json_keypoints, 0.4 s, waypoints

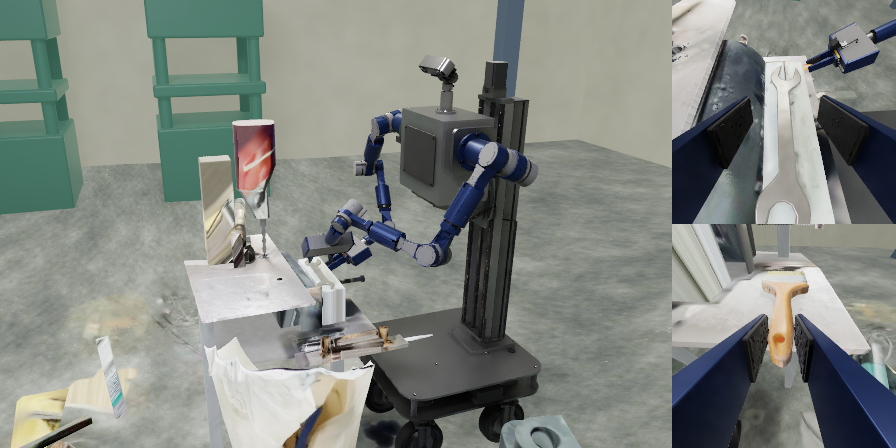R 282 -364 19, 90 5 -44, 6 -100 1, 23. L 404 -89 193, -4 -76 -65, -100 4 1, 62. Camera 982 1680 993, -32 -88 -34, -94 34 0
{"right": {"points": [174.9, -369.8, 71.6, 281.2, -342.4, 18.6, 283.7, -385.4, 18.9]}, "left": {"points": [408.4, 2.4, 270.8, 362.8, -86.9, 193.2, 444.8, -90.5, 192.4]}}

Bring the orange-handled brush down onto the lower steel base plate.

{"right": {"points": [174.8, -369.8, 71.6, 281.8, -353.9, 18.6, 283.0, -373.9, 18.8]}, "left": {"points": [411.2, 0.9, 269.2, 363.1, -84.4, 188.6, 444.8, -91.6, 189.2]}}
